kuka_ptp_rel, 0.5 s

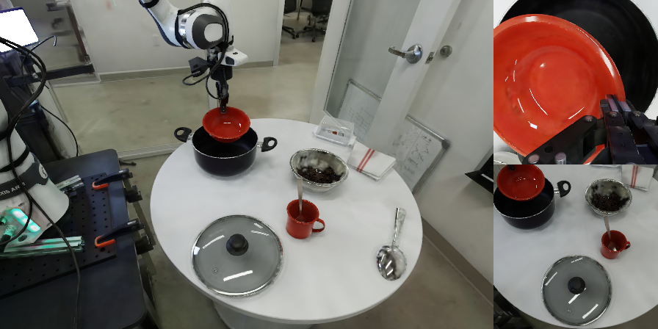R joints 27 31 -5 -111 -4 139 38, 574 221 195, -1 -8 -100, 22 97 -8, 4. Camera 259 -576 649, 36 68 -64, 90 -44 3

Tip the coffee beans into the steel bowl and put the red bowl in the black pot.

PTP_REL {A1 -0.20, A2 -0.06, A3 0.15, A4 -0.01, A5 -0.14, A6 -0.05, A7 0.05}
GRIP(0.4)
